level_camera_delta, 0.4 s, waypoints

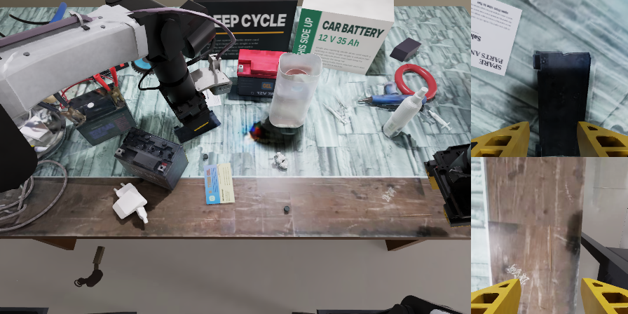R 343 416 153, 25 97 0, 4 -1 -100, 43. L -96 475 369, 13 99 6, 54 -2 -84, 34. Camera 511, 0 87 49, 100 1 0

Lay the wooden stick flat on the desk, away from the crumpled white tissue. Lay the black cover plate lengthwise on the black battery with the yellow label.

R500500500500500500501 L501532491500503500534
